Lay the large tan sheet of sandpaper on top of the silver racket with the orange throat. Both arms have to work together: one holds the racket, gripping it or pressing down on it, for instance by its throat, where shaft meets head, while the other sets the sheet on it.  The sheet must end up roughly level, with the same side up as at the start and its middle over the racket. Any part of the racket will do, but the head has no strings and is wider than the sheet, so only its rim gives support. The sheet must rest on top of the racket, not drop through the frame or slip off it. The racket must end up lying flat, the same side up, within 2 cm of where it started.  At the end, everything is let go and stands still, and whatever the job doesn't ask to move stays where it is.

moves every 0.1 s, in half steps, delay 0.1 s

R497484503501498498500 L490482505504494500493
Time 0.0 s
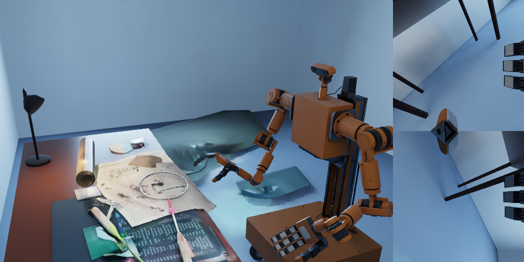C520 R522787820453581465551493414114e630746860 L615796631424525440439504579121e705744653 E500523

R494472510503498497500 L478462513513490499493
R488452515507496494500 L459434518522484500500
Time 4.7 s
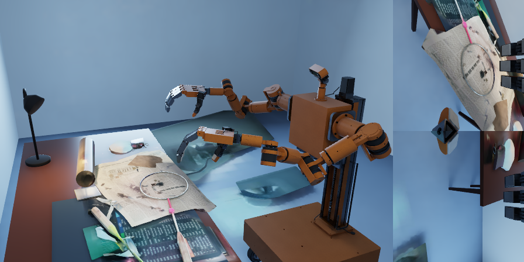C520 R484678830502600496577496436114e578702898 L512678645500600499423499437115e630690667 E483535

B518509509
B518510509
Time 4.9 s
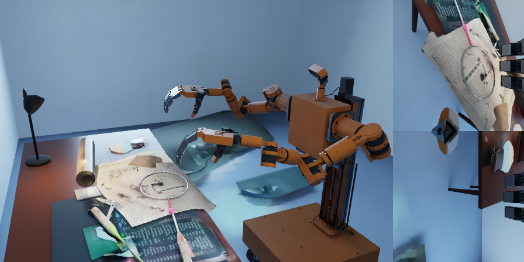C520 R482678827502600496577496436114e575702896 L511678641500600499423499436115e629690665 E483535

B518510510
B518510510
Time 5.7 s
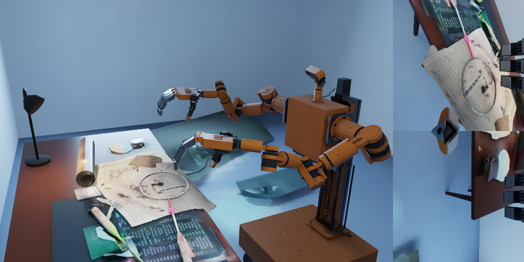C520 R474678813502600497579496439114e565702885 L509678629500600499425499434115e627690656 E483535

B518509509
B518509510
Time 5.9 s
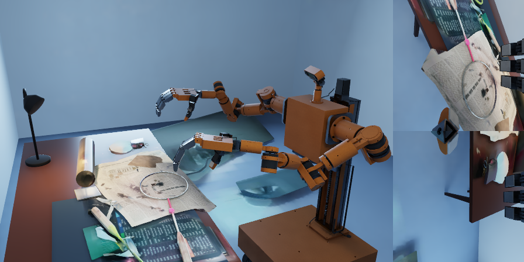C520 R472678809502600497580496440114e562702882 L508678625500600499426499433115e626690653 E483535

B518509510
B518509510
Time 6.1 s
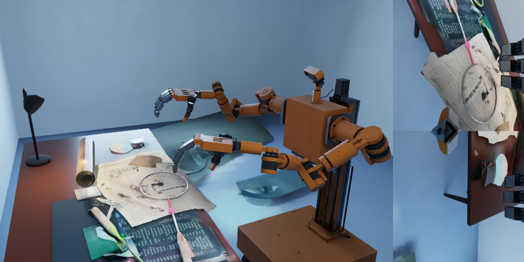C520 R470678805502600497580496440114e559702879 L508678622500600499427499432115e625690651 E483535

B518509510
B518509509
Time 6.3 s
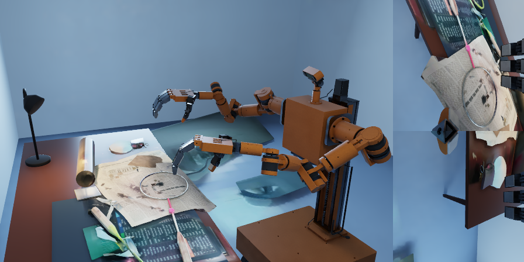C520 R468678802502600497581496441114e557702876 L507678618500600499427499432115e624690649 E483535

B518509509
B518509509
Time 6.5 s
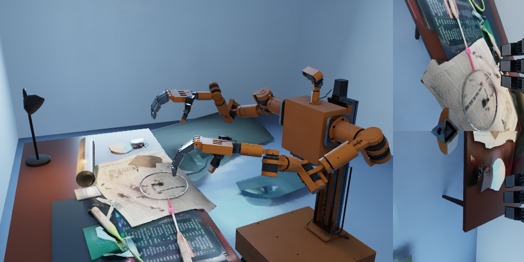C520 R466678798502600497581496442114e554702873 L507678615500600499428499431115e624690646 E483535

B518509509
B518509510
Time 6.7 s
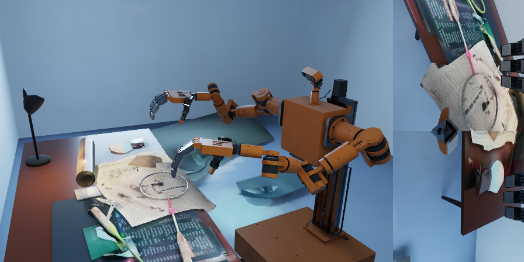C520 R464678794502600497582496442114e552702870 L506678612500600499428499430115e623690644 E483535

B518509510
B518509509
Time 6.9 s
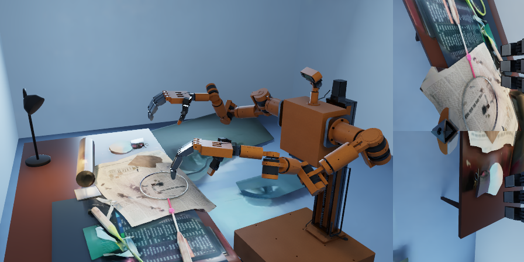C520 R462678791502600497582496443114e549702867 L506678608500600499429499430115e622690642 E483535

B518509510
B518509509
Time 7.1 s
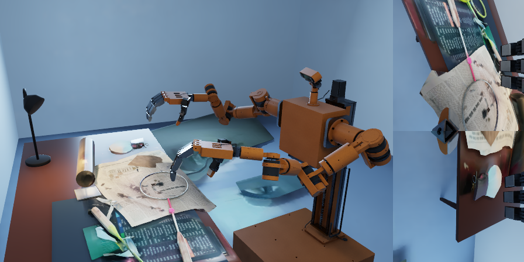C520 R460679787502600497583496444114e547702864 L506678605500600499429499429115e622690639 E483535

B518509509
B518509510
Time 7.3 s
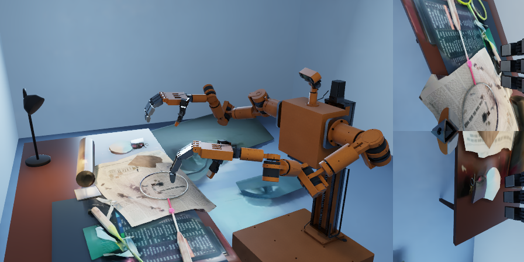C520 R458679783502600497583496444114e544702861 L505678602500600499430499429115e621690637 E483535

B518509509
B518509509
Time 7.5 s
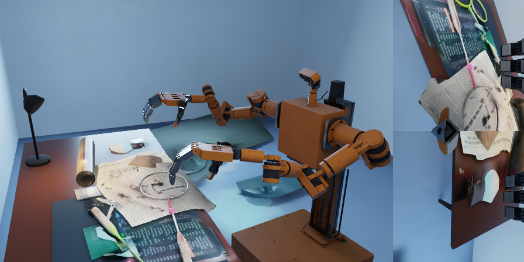C520 R457679780502600497583496445114e542702858 L505678599500600499431499428115e620690635 E483535

B518509510
B518509509
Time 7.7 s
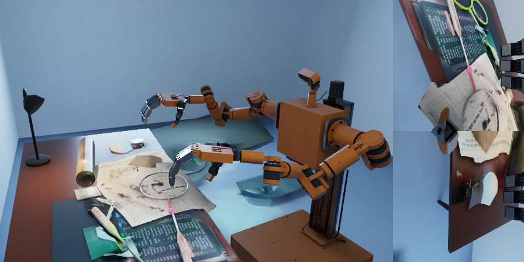C520 R455679776502600497584496446114e540702855 L505678595500600499431499427115e620690632 E483535

B518509510
B518509510
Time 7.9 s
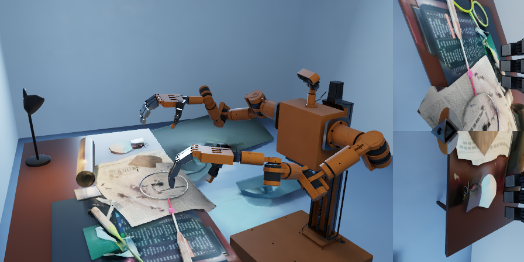C520 R453679772502600497584496446114e537702852 L505678592500600499432499427115e619690630 E483535

B518509510
B519509509
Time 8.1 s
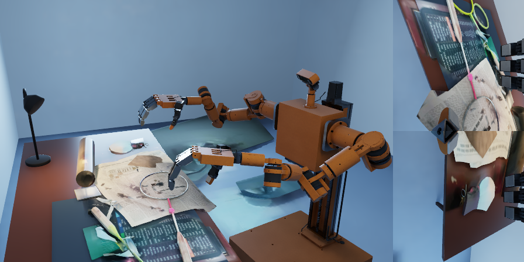C520 R451679768502600497585496447114e535702849 L505678589500600499432499426115e619690628 E483535

B519509509
B519509510
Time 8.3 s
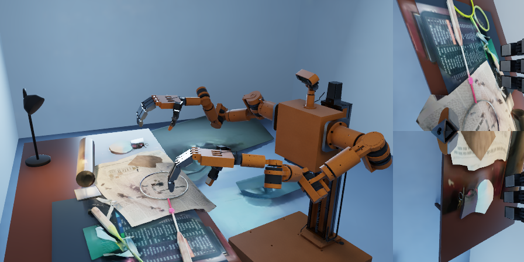C520 R450679765502600497585496448114e532702846 L504678585500600499433499426115e618690625 E483535

B518509509
B518509509
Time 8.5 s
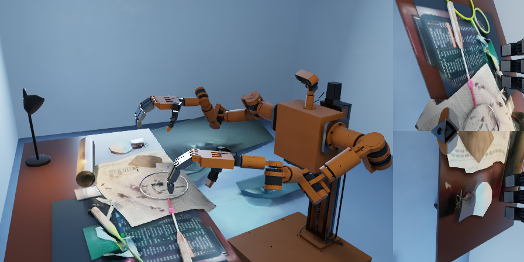C520 R448679761502600497586496449114e530702843 L504678582500600499434499425115e618690623 E483535

B518509510
B518509510
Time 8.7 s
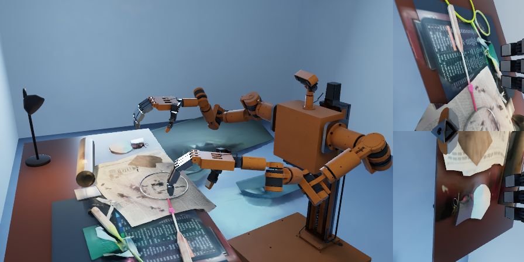C520 R447679757502600497586496449114e528702840 L504678579500600499434499425115e617690620 E483535

B518509510
B518509510
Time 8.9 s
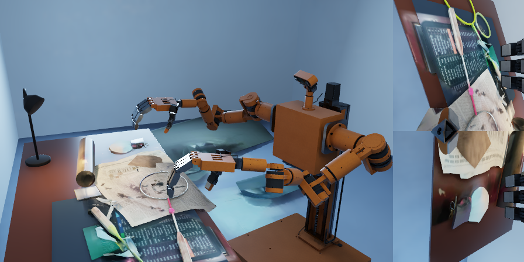C520 R445679754502600497586496450114e526702837 L504678576500600499435499424115e617690619 E483535

B518509509
B518509509
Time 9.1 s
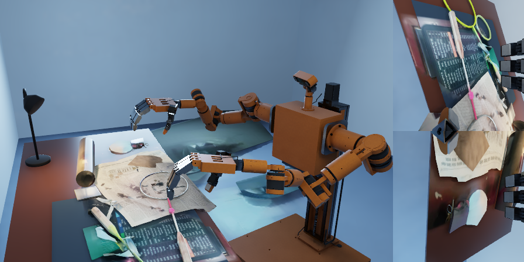C520 R443679749503600497587496451114e523702833 L504678572500600499436499424115e617690616 E483535

B518509509
B518509509
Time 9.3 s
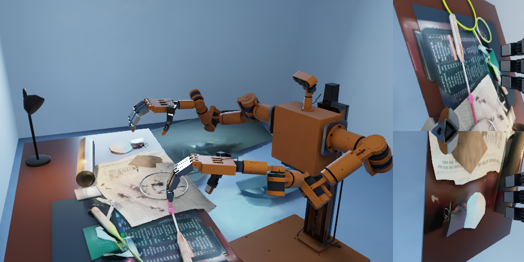C520 R442679746503600497587496451114e522702831 L504678569500600499436499423115e616690614 E483535

B518509510
B518508510
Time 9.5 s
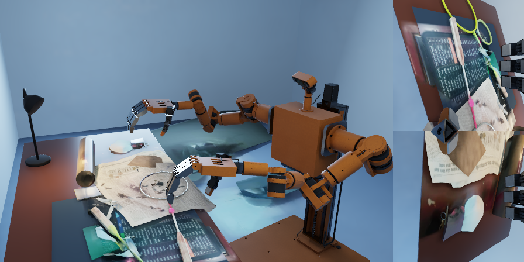C520 R440679742503600497588496452114e519702827 L504678565500600499437499423115e616690611 E483535

B518508510
B518508510
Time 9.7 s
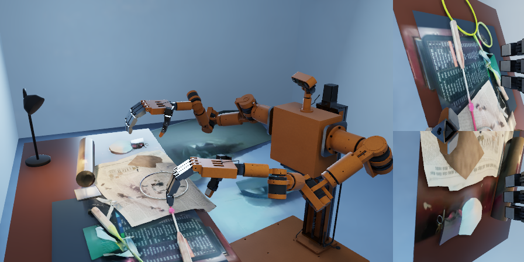C520 R439679738503600497588496453114e517702824 L504678562500600499437499422115e615690608 E483535

B518509509
B518509509
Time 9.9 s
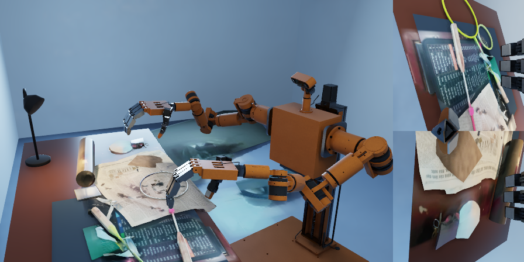C520 R438679734503600497589496454114e515702821 L504678559500600499438499421115e615690606 E483535

B519509509
B519509509
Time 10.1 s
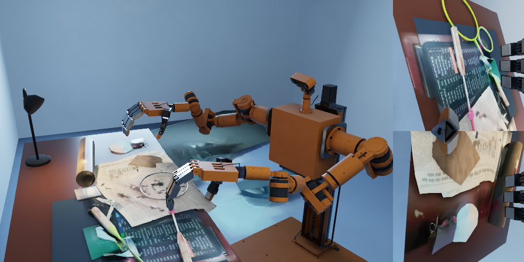C520 R436679730503600497589496454114e512702817 L504678555500600499439499421115e615690604 E483535

B519509509
B518509510
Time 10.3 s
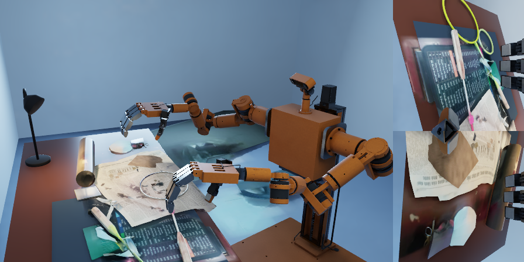C520 R435679726503600497589496455114e510702814 L504678552500600499439499420115e614690601 E483535

B518509510
B518509510
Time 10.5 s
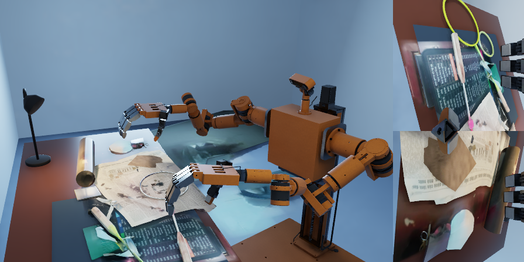C520 R434679723503600497590496456114e509702812 L504678549500600499440499420115e614690599 E483535

B518509510
B514506507
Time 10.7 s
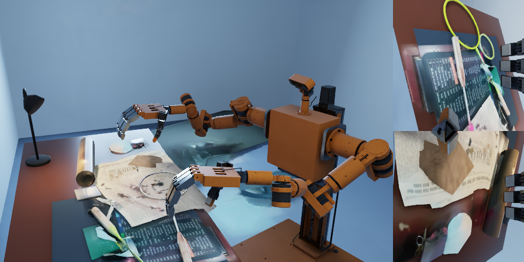C520 R432679718503600497590496457114e506702807 L504678545500600499441499419115e614690596 E483535

B509504504
B505502503
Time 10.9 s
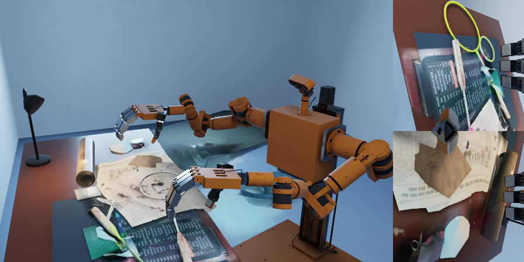C520 R431679715503600497590496457114e505702805 L505678542500600499441499419115e614690594 E483535

hold
hold
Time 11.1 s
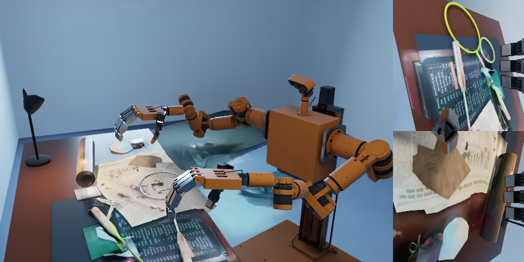C520 R431679714503600497591496458114e504702804 L505678541500600499442499419115e614690594 E483535

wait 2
R489514500503500499487 L494512500500500500488
R477530498503500499487 L488524498500500500488
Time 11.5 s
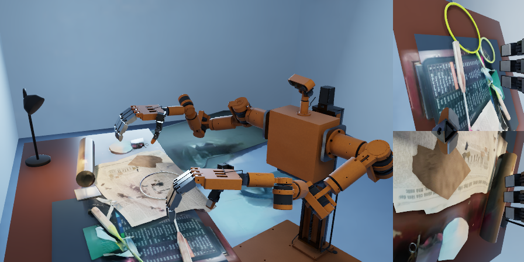C520 R430679714503600497591496458107e504702804 L505678541500600499442499419107e614690594 E483535

R465552495500500500476 L482542497500502500475e516524474
R457568494499500502473 L478552496500502500472e523530468
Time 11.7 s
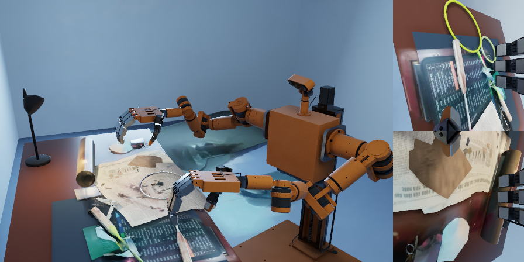C520 R427683713503600498591497458087e505703804 L503681541500600499441499419087e615692593 E483535

R457574494502500501480 L479556492503500499488
R461568496503500499475 L481556495503500499484
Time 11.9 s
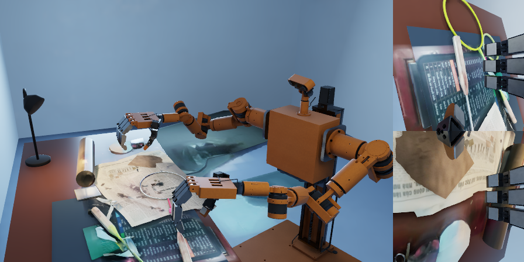C520 R423690713503600498591497458062e507705805 L501687541500600498441499419066e617694590 E483535

R475554497 L488540498
R488540498 L496528500e517522483
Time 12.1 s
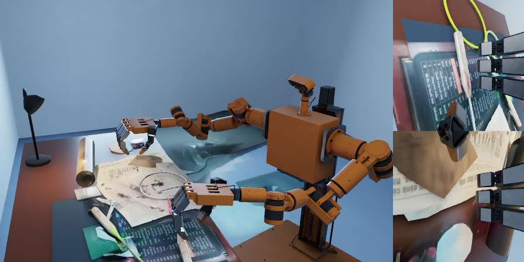C520 R419697713503600499590497457052e508707805 L499693540501600499441500419058e617695589 E483535

R494526498 L499518502e519522477
R498516499 L501512498
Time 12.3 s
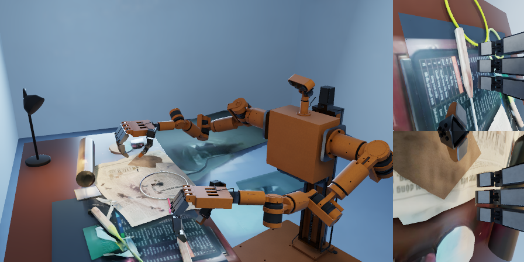C520 R418701712503600499590497458051e509708805 L498695540500600499441499420057e619697588 E483535

R500508500 L501508498
hold
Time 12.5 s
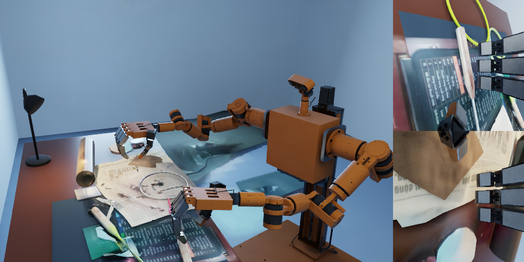C520 R418702712503600499590497458051e510709805 L498696540500600499441500420057e620698587 E483535

hold
hold
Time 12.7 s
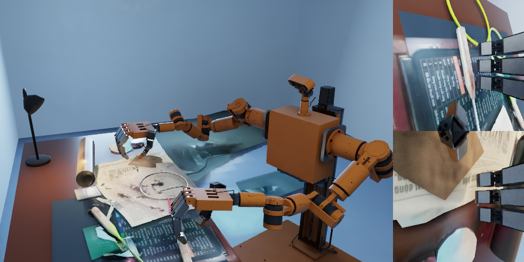C520 R418703712503600499590497458051e510709805 L498696540500600499441500419057e620698587 E483535

hold
R500504500
R500506500497498501500
R500506500
R501506498
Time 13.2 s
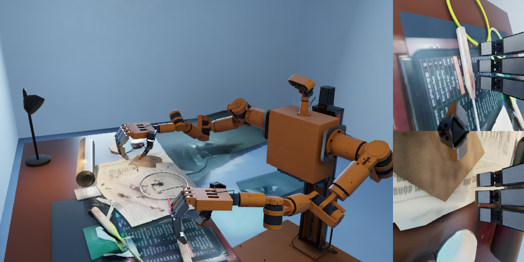C520 R418703711503600498591497459052e510709806 L498696540500600499441500419057e620698587 E483535

R501504498
R501504498
